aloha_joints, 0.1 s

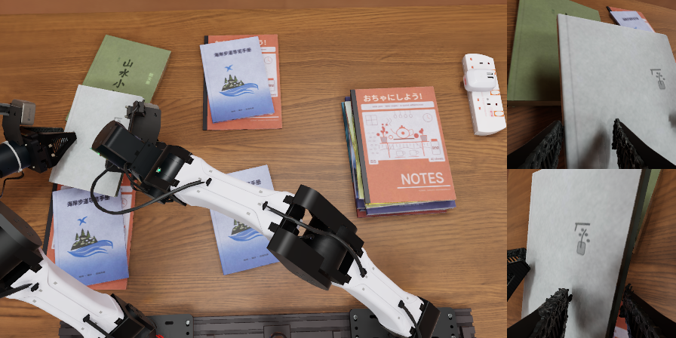R joints 60 139 117 -25 11 62, 356 284 107, 53 50 -68, 7 -83 -56, 37. L joints 42 119 81 -47 58 55, 385 408 101, 60 -60 -52, -42 -80 43, 37. Camera 32 35 897, 32 -1 -95, -3 -100 0
[0.730, 2.080, 1.410, -0.829, 1.018, 0.953, 0.41, 1.040, 2.428, 2.035, -0.430, 0.196, 1.079, 0.42]

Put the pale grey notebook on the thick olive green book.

[0.603, 2.175, 1.587, -0.791, 1.078, 0.747, 0.41, 0.994, 2.499, 2.179, -0.370, 0.163, 0.952, 0.41]
